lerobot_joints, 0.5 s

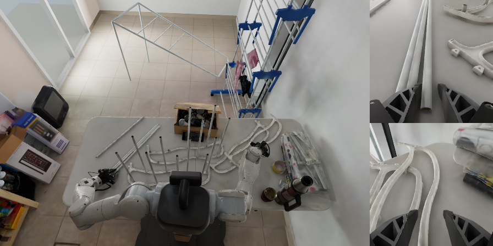R joints -76 -69 104 -72 31 30 -27, 518 -553 75, 62 -56 -55, -67 -74 0, 36. L joints 123 -24 -85 -61 -53 -25 -47, 289 494 9, 67 -45 -58, -56 -83 1, 22. Camera -193 -2 1379, 56 2 -83, 6 -100 1
{"right_j1.pos": -76.4, "right_j2.pos": -68.8, "right_j3.pos": 104.0, "right_j4.pos": -72.3, "right_j5.pos": 30.5, "right_j6.pos": 30.4, "right_j7.pos": -27.3, "right_grip.pos": 44, "left_j1.pos": 122.8, "left_j2.pos": -23.6, "left_j3.pos": -85.2, "left_j4.pos": -60.6, "left_j5.pos": -53.3, "left_j6.pos": -25.2, "left_j7.pos": -46.7, "left_grip.pos": 26}

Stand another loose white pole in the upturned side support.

{"right_j1.pos": -76.4, "right_j2.pos": -68.8, "right_j3.pos": 104.0, "right_j4.pos": -72.3, "right_j5.pos": 30.5, "right_j6.pos": 30.4, "right_j7.pos": -27.3, "right_grip.pos": 44, "left_j1.pos": 123.0, "left_j2.pos": -23.2, "left_j3.pos": -85.2, "left_j4.pos": -61.0, "left_j5.pos": -53.1, "left_j6.pos": -24.8, "left_j7.pos": -46.3, "left_grip.pos": 0}
